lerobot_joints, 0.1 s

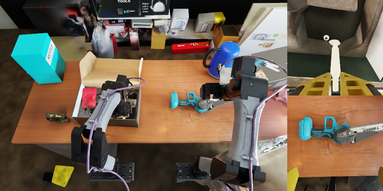R joints -13 78 97 -83 -6 -10, 276 -256 304, 45 1 -89, -2 -100 -2, 93. L joints -11 88 71 -74 1 -15, 251 157 133, -3 -2 -100, 7 -100 1, 6. Camera -83 35 923, 49 2 -87, 0 -100 -2
{"right_j1.pos": -13.3, "right_j2.pos": 77.8, "right_j3.pos": 96.8, "right_j4.pos": -83.1, "right_j5.pos": -6.5, "right_j6.pos": -10.4, "right_grip.pos": 100, "left_j1.pos": -11.3, "left_j2.pos": 88.4, "left_j3.pos": 70.8, "left_j4.pos": -74.0, "left_j5.pos": 1.2, "left_j6.pos": -15.1, "left_grip.pos": 6}

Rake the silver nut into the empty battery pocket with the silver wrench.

{"right_j1.pos": -13.3, "right_j2.pos": 77.8, "right_j3.pos": 96.8, "right_j4.pos": -83.1, "right_j5.pos": -6.5, "right_j6.pos": -10.4, "right_grip.pos": 100, "left_j1.pos": -11.3, "left_j2.pos": 87.2, "left_j3.pos": 68.9, "left_j4.pos": -72.9, "left_j5.pos": 0.0, "left_j6.pos": -11.5, "left_grip.pos": 0}
